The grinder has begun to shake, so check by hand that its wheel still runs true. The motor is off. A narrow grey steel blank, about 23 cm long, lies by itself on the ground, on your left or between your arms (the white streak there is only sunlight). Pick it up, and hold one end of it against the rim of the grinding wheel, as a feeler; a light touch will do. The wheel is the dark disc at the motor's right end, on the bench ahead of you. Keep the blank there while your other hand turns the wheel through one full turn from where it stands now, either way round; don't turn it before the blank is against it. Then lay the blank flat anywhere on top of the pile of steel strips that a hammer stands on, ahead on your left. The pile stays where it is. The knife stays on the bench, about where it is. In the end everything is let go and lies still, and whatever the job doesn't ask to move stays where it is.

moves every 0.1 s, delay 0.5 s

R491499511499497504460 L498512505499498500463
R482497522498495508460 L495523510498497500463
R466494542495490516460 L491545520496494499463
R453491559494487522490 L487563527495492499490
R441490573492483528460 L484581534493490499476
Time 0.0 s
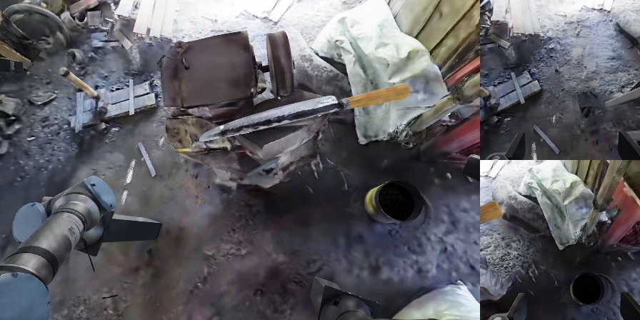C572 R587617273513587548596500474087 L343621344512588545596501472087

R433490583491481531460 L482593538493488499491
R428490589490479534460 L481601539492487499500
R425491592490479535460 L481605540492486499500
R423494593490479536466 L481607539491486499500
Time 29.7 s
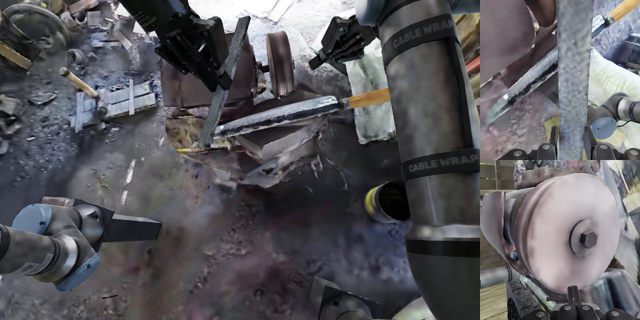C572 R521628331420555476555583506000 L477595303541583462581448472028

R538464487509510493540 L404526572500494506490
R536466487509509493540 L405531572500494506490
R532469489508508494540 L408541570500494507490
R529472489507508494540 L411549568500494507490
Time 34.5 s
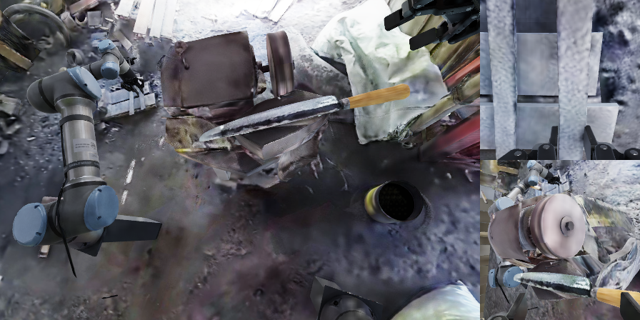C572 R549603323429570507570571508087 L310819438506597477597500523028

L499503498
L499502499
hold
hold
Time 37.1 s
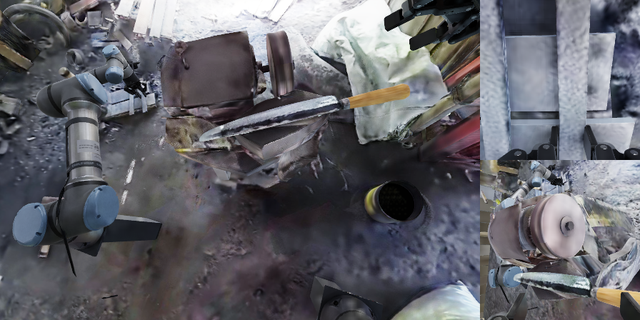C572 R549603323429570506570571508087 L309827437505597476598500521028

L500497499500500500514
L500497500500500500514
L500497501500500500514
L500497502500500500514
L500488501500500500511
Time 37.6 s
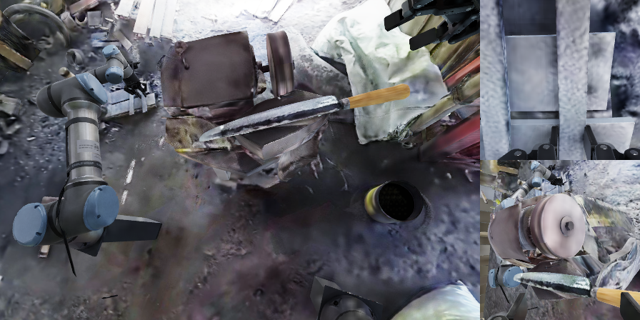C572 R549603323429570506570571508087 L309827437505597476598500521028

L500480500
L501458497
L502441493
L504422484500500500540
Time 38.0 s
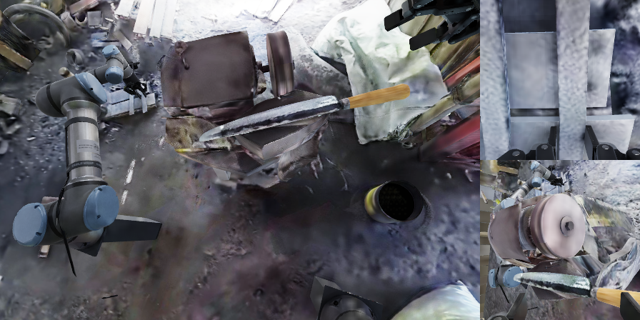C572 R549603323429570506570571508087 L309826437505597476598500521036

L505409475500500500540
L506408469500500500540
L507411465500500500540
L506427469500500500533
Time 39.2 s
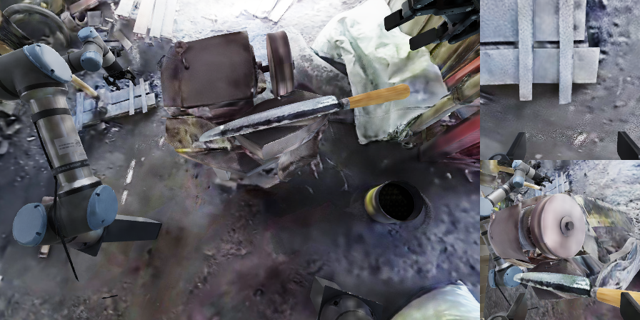C572 R549603323429570506570571508087 L312786426505597476598500521087

L500503501
L500503501
L500503501
L500503500
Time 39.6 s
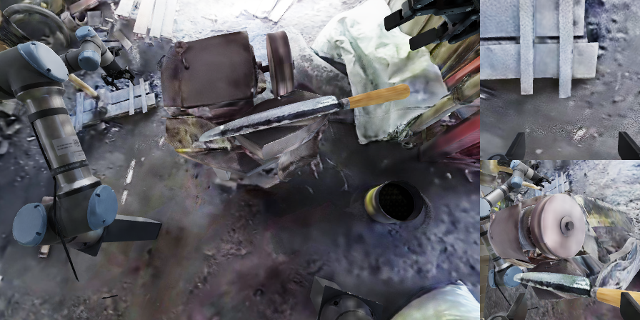C572 R549603323429570506570571508087 L312783425505597476598500521087

L500502500
hold
hold
hold
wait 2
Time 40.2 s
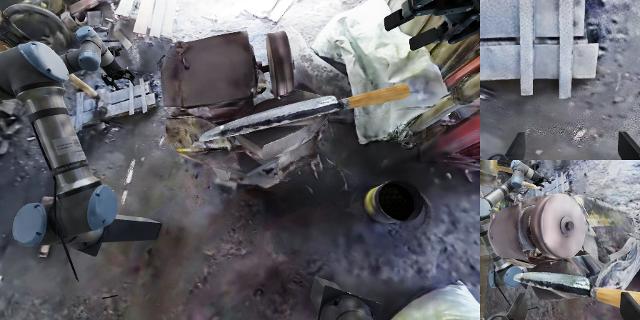C572 R549603323429570506570571508087 L312783425505597476598500521087

hold
hold
hold
hold
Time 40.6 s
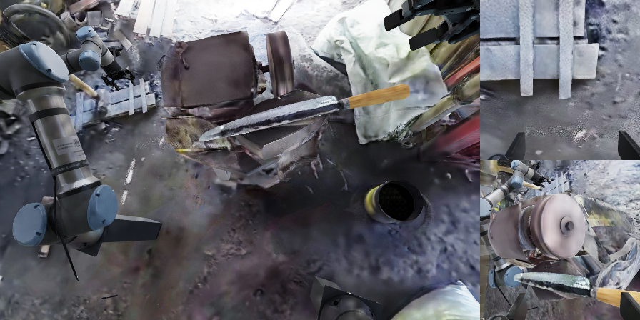C572 R549603323429570506570571508087 L312784425505597476598500521087

hold
hold
hold
hold
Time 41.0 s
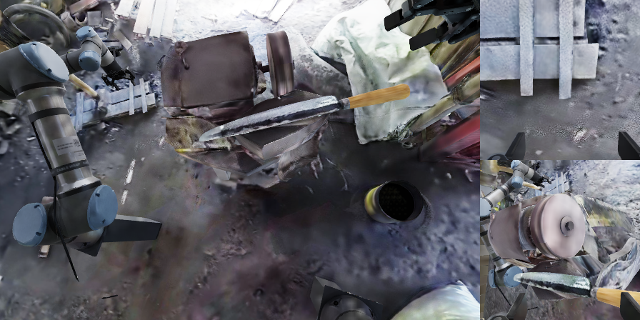C572 R549603323429570506570571508087 L312784425505597476598500521087

hold
hold
hold
hold
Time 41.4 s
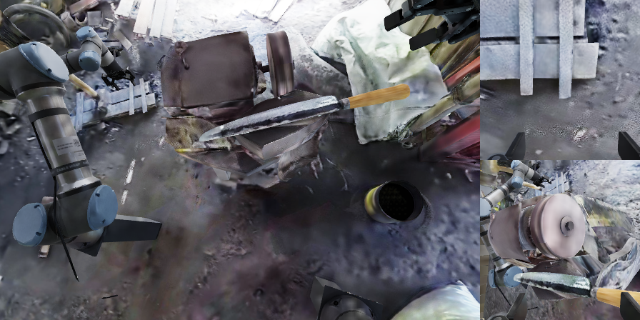C572 R549603323429570506570571508087 L312784425505597476598500521087

done
